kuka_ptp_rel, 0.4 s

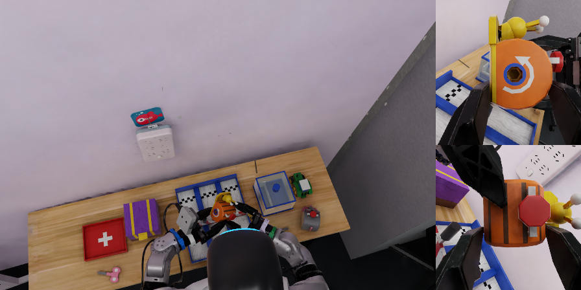R joints -1 -18 13 9 -32 -45 15, 247 -3 171, 54 84 1, 57 -38 73, 56. L joints 3 16 -6 -17 -22 24 -48, 238 32 178, 52 -84 -14, -78 -54 33, 49. Camera -32 31 1159, 44 -1 -90, -5 -100 -1

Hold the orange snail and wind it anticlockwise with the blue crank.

R: PTP_REL {A1 0.09, A2 -0.14, A3 0.02, A4 0.02, A5 0.13, A6 0.00, A7 -0.09}
R: GRIP(14.8)
L: GRIP(12.1)
